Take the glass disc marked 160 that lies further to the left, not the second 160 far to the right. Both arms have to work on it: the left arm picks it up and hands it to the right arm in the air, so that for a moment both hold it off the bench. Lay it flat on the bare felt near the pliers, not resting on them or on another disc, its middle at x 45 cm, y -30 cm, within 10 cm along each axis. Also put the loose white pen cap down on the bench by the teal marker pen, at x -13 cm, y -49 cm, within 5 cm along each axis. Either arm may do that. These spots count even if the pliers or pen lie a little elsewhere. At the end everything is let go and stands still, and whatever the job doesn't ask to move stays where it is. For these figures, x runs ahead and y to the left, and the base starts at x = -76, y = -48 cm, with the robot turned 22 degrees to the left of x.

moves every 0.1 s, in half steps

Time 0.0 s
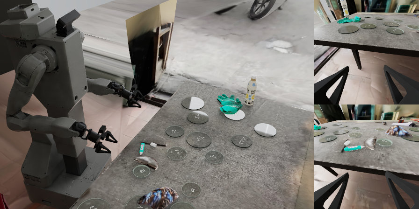C534 R441820608589537474471501404089e291810659 L479822723588539472470501405089e327810767 E500540

R497492497499494503468 L506494494503506501466
R496484493498488507468 L515492493507510502466
R489466487496476514481 L534480481516524503479
R485448473493468517500 L548468472522534503500
R484444470490462520500 L559458468527542504500
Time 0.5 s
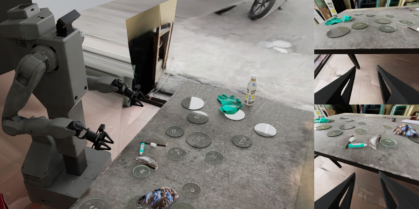C534 R438816607588546488488498401056e289809646 L483819716580545460453506412054e339812775 E500540

R484446471490456522500e491476326 L565454468528542503500e660506601
R483464474491452524500e491460311 L567456465529546505500e677492602
R480474473490448528500e493442294 L570456462532550506500e696476602
R477482468489444531500e498420277 L574458463533552506500e713458603
R476486466488438535500e506400262 L579460464535554505500e724440599
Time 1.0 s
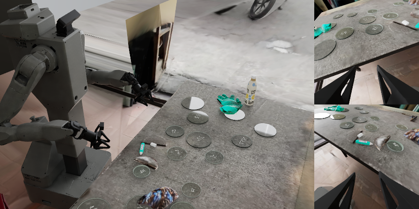C534 R436811604582557509515495401056e287803618 L493812706563556445427517433054e369811792 E500540

R472490461487434538500e515376251 L580470463536558507500e730420593
R469492458488428542500e526352241 L584478466539560508500e736404582
R466490454487424544500e538332239 L588482467541562510500e741390566
R462490449486420547500e551314239 L592486467545566510500e744376550
R465488451487426544500e554318261 L598488466548572512500e750366529
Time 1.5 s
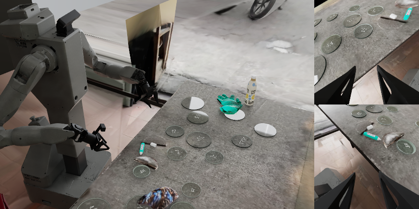C534 R433812602569567527540495409056e288791593 L499811697543566438411520460054e398802801 E500540

R467486452488432540500e556324286 L606488465552576510500e753358507
R471486457488444535500e549346322 L615488466554582512500e757350483
R476486459490456528500e543368355 L622488466559588512500e760346459
R482484464490468522500e535390388 L630486466563594513500e763340430
R488486470492478515500e526416420 L634486471566596514500e755340412
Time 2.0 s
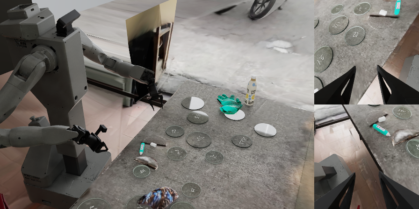C534 R429812598551577539561500421056e293775572 L505812688525574437403520486054e418793799 E500540

R495488478494488508500e517442448 L628484481563590513500e734348410
R502492487496496501500 L633482482567592512500e729346391
R503494497 L626480492563584511500e706354396
L631476488566590510500e707348369
L638474484569596511500e707342341
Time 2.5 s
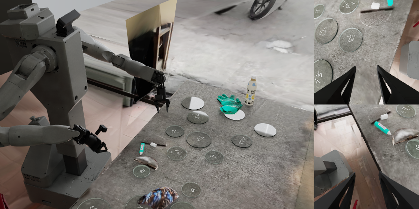C534 R429810596547579539564499423056e295768566 L512814682507582443402517513054e435784792 E500540

Re503486489 L642472477573602512500e705334310
Re502482487 L645470473575604511500e697326286
L649466472578608512500e689318261
L642460478573600510500e670320269
L636454485570594508500e650324278
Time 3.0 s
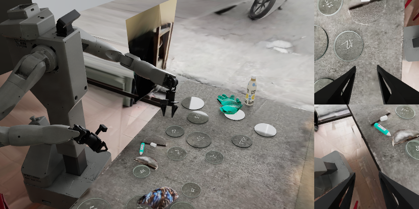C534 R429810596548578540564500423056e295767565 L520817675488589456410509543054e451775776 E500540

L623450495563580505500e626340307
Re501486491 L609446506555566501500e604358337
Re501486491 L597442512546552500500e583380367
L581444515537538496500e562402400
L563450513526526496500e542426429
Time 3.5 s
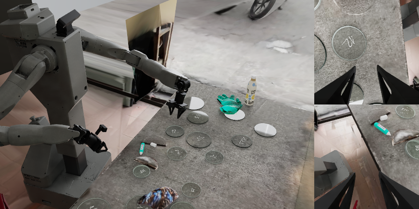C534 R429810596548579539564499423056e295765564 L531815675476595482426495567054e463761759 E500540

L542460507513514496500e524454458
L521476499
hold
L501510508
L503508508
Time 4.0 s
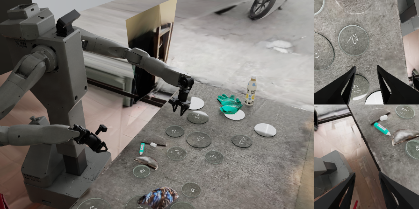C534 R429810596548579539564499423056e295765564 L534809674478596486429494570054e466756753 E500540

L503504508
L501504504
hold
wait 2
B505500505
B510500510
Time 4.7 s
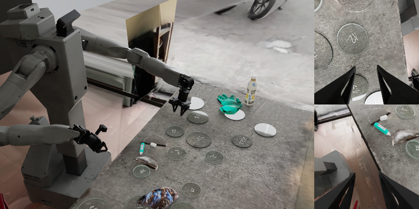C534 R430810596548578539564499423056e296765563 L535810675477596486429493570054e466756754 E500540

B515500514
B518500517
B519500518
B519500518
B520501518
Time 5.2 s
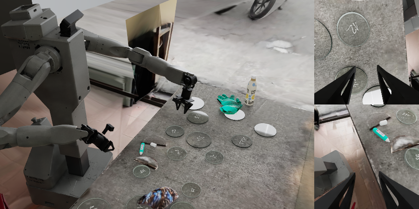C534 R439810598546579541567499426056e307765560 L541810681478596485426493567054e468756757 E500540

B520501518
B520501518
B520501518
B520501517
B520501517
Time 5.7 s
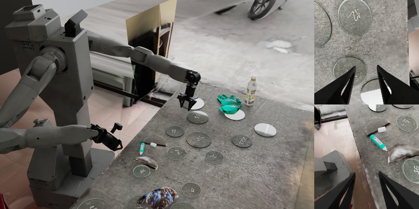C534 R450810601544579544571499429056e320765556 L547810689479596484423493563054e471756761 E500540

B520502517
B520502518
B520502518
B520501518
B520501518
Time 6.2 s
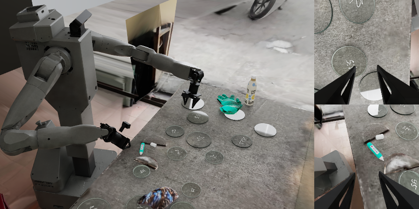C534 R461810604542579546574499433056e333765553 L554810696480596483420493559054e474756765 E500540

B520501518
B520501517
B520501517
B520501517
B520501518
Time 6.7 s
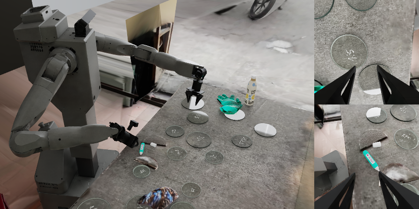C534 R471810607540579547577499436056e346765550 L560810704480596482417493556054e477756768 E500540

B520502518
B520502518
B520502518
B520501517
B520501517
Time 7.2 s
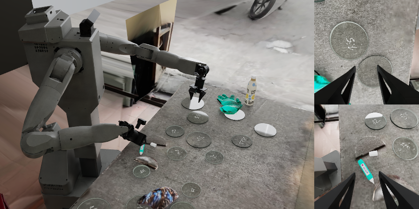C534 R482810611537579549580499440056e359765548 L565810712481596481415493552054e480756773 E500540

B520501517
B520501518
B519501518
B520501518
B520501518
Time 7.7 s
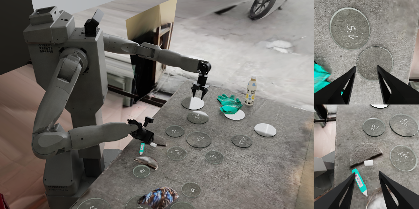C534 R492810616535579551583499444056e371765547 L571810720482596480412493548054e482756777 E500540

B515501512
B510501507
B505501503
hold
hold
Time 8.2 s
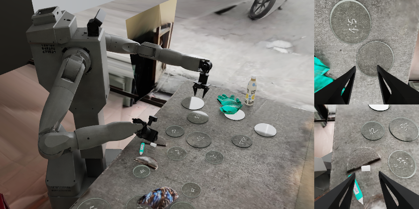C534 R496810618534579552584499446056e378765547 L573810724483596480411493546054e484756778 E500540

hold
R500510504 L504506500
R502520506500498502500 L510514500
R502536512500494502500 L520530500
R510542512 L526542496
R512538510 L520546490502502502500e517490458
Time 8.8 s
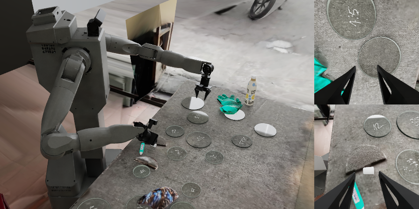C534 R495819620531579553586501448056e380767547 L576818726483597481411493545054e485757774 E500540

R512532508e514508504 L512542490e514490466
R510528508e512504502 L512524494
R506524504 L512514496
R506514500 L504514498
R506510498 L500516500
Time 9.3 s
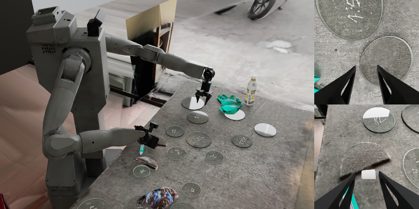C534 R497825621531579553585501448056e381769548 L578825724482597481412493546054e486756768 E500540

R504508500 L500516500
R502510502 L500518500
R502504502500498500466 L496516498
R504500500500498498466 L494514498e500496506
R504498498498500498478 L484510506e494496530
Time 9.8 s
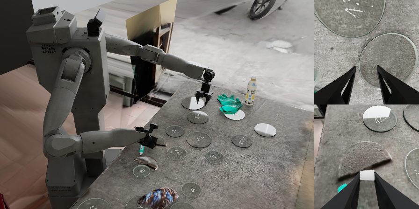C534 R497827622531579553586501449031e382769549 L578828725482597481412493546054e486757769 E500540

R502498498500500500492 L476508514
R502498500500500500492 L454510527
R500500500500500500492 L441510541
R502488500 L427510551
R500478500 L423510555
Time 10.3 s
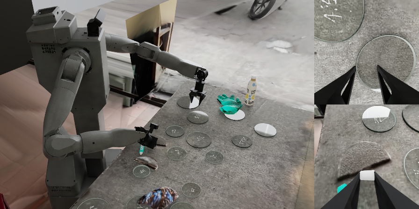C534 R497826621532579553586500448031e382768548 L566827729483597481412494547054e479758786 E500540

R498456498 L421510555
R492438498e500460478 L419510553
R466448478498510500490e462448477 L425510551
R439468461498518502490 L429512545e453490575
R401490437500532504490e356476514 L444510533e467486554
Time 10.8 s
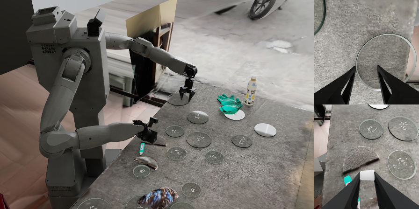C534 R497813617536579550583497445031e378762545 L550828738483596480412495547054e468759805 E500540

R365500422502542506490e299494549 L458510529
R343500400502552506490e253508584 L476504520
R322496377500562504490e216516620 L486498512
R322498373498562504490e218520636 L492480506
R322500371498560506490e226522648 L494460504
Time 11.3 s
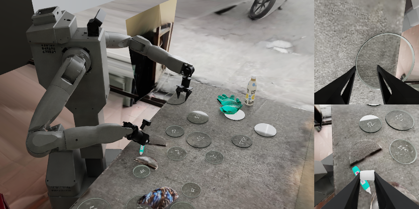C534 R486813612542577548575499434031e361765551 L545827741482596481412492547054e466757810 E500540

R340502382496554506490e260524641 L498456504
R363504398496546508490e300524631 L504460502
R385504418496536508490e342514608 L506476500e504476508
R411504437496528506490e383506584 L502490500e504482506
R437506459498518506490e423502557 L502492502
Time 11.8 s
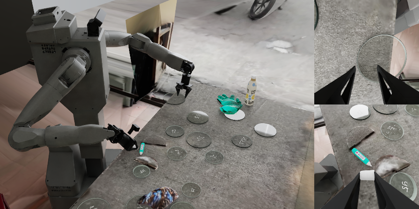C534 R471812598550578537561499421031e337769565 L545822742482597482412492547054e466753811 E500540

R464508489500508504490e462500529 L502492502
R488506504
R498498504
hold
hold
R502506502 L494498502496500494492
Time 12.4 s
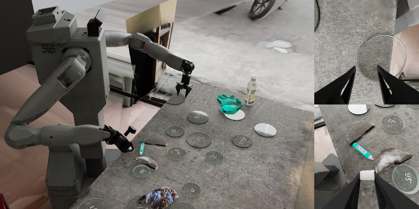C534 R467814598550579536559500419031e332770570 L545821741482597481412493547053e465753813 E500540

R502514504 L488496504494498488492
R500530506e500532526 L474490516492496476495
R500544506e499542538 L462494527489494468500
R504526502 L464500527494498478500
R500522500 L459500531494496476500
